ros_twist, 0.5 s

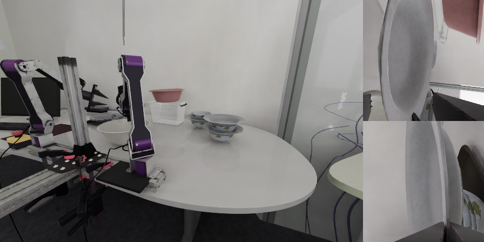R 362 55 177, 80 54 -27, -22 -16 -96, 3. L 347 238 216, 60 -72 -35, 22 -27 94, 39. Camera -372 -583 348, 90 36 -27, 37 -93 0

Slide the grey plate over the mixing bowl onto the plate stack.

right_twist: {linear: {x: 0.000, y: 0.001, z: 0.000}, angular: {x: 0.00, y: 0.00, z: 0.00}}
right_gripper: {position: 0.000}
left_twist: {linear: {x: 0.000, y: 0.000, z: 0.000}, angular: {x: 0.00, y: 0.00, z: 0.00}}
left_gripper: {position: 0.040}
